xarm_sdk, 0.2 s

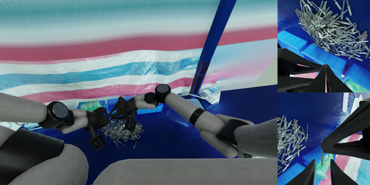R 422 181 102, -12 84 -53, -8 53 85, 22. L 391 194 104, 41 -45 -80, -13 84 -53, 1. Base. Camera 63 62 618, 70 0 -71, -1 -100 0
right.set_servo_cartesian([421.6, 180.8, 102.4, 122.1, 0.1, -171.5])
right.set_gripper_position(205)
left.set_servo_cartesian([391.1, 193.5, 103.6, -146.2, 16.5, -160.5])
left.set_gripper_position(9)
base.move(0.0, 0.0, 0.0)

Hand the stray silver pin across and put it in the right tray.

right.set_servo_cartesian([420.9, 184.5, 98.5, 122.1, 0.2, -171.4])
right.set_gripper_position(198)
left.set_servo_cartesian([391.3, 193.4, 103.8, -146.2, 16.5, -160.5])
left.set_gripper_position(0)
base.move(-0.1, 0.1, 0.0)
